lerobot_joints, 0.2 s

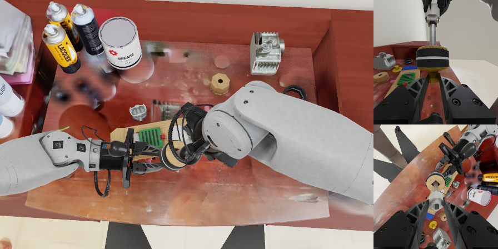R joints -130 52 154 -115 43 17 63, 346 -15 272, 17 27 -95, 67 67 31, 31. L joints 156 33 -115 -107 -81 -36 -38, 341 51 147, 5 -98 -21, -100 -6 1, 22. Camera 103 -12 972, 38 2 -93, 6 -100 0
{"right_j1.pos": -130.0, "right_j2.pos": 52.2, "right_j3.pos": 153.7, "right_j4.pos": -115.3, "right_j5.pos": 43.2, "right_j6.pos": 17.1, "right_j7.pos": 62.8, "right_grip.pos": 37, "left_j1.pos": 156.3, "left_j2.pos": 32.5, "left_j3.pos": -115.3, "left_j4.pos": -107.5, "left_j5.pos": -80.6, "left_j6.pos": -36.2, "left_j7.pos": -38.1, "left_grip.pos": 27}

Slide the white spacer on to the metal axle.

{"right_j1.pos": -131.4, "right_j2.pos": 53.4, "right_j3.pos": 153.3, "right_j4.pos": -116.0, "right_j5.pos": 42.9, "right_j6.pos": 18.1, "right_j7.pos": 60.8, "right_grip.pos": 0, "left_j1.pos": 156.3, "left_j2.pos": 32.5, "left_j3.pos": -115.3, "left_j4.pos": -107.4, "left_j5.pos": -80.6, "left_j6.pos": -36.2, "left_j7.pos": -38.1, "left_grip.pos": 0}
